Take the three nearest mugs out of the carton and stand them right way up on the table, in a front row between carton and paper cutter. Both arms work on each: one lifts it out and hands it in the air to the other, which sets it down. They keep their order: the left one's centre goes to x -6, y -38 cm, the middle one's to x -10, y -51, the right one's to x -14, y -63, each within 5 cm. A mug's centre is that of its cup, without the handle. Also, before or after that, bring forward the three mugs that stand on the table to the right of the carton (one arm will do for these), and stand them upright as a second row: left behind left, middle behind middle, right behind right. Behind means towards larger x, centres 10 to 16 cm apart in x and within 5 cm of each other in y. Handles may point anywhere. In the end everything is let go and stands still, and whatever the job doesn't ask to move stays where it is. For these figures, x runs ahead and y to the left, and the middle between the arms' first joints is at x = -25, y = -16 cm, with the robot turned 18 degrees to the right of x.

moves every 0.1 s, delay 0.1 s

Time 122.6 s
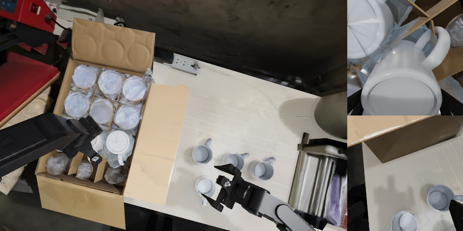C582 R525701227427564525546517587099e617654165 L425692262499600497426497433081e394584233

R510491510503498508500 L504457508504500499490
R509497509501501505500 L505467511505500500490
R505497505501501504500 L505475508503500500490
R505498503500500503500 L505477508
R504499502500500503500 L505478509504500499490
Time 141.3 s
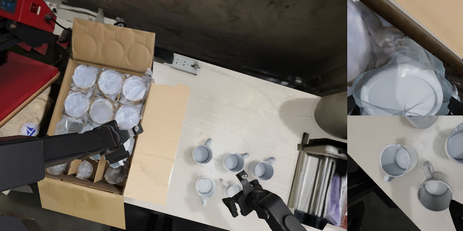C582 R550722213455589505581538545098e618656152 L448704259500600500539500408081e413588244

R498473520505499514500 L500496500500500500489
R499473520505500513500 L500486501
R498473520506500513500 L500478501e488487486
R496473520505499514500e499507502 L501462505503499499490e482478475
R495473520505498515500e498510504 L504452505503499497490
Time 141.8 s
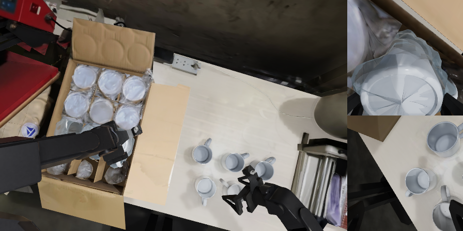C582 R546707221433573509566554552098e618656152 L447699258497600498538499408081e411584241

R491476518504498516500 L505447505503499497490
R490481514502498515500 L504447505503499498490
R494485512502499511500 L503457507503499498490
R497492509501500506500 L504468508503499497490
R498494507501500505500 L503476509503498498490
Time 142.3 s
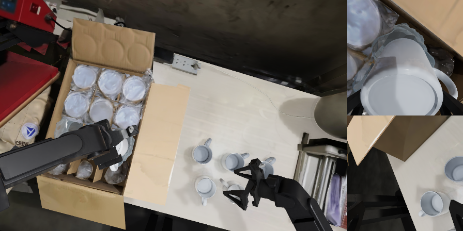C582 R542698226418557510551564558098e617660154 L447680257498600497536498407081e404575229

R498493506501499505500 L503478509503497498490e485498489
R499495505500500503500 L503479509504498498490e484499490
R499495505500500503500 L504482509503498496490
R498494504501500503500 L503483508503499498490
R498496505 L504482509503498497490
